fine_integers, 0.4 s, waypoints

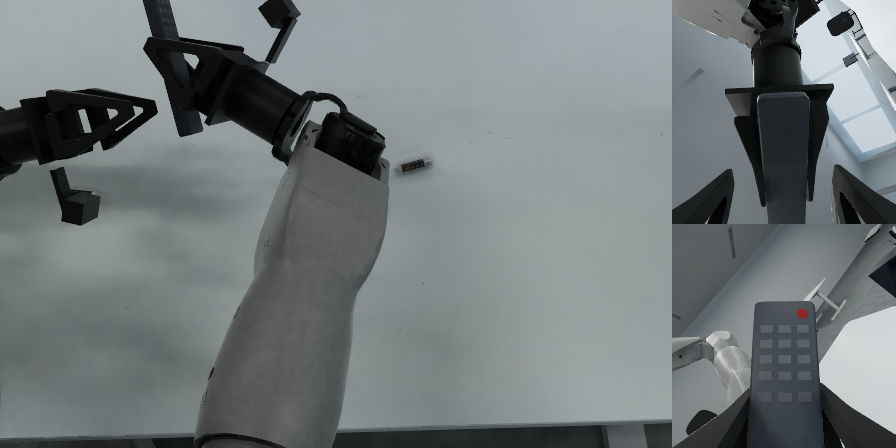R 513 264 212, -44 88 17, 48 39 -79, 38. L 456 243 174, 87 -45 20, 42 45 -79, 61. Camera 404 -213 805, 22 34 -91, 83 -55 0
51295,26353,21205,-11887,-7363,-1518,3807,45620,24310,17369,-3386,14287,-11769,6089

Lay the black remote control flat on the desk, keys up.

53891,22938,16990,-15139,-8941,-3416,0,42472,25983,15940,-7027,14730,-12969,6176
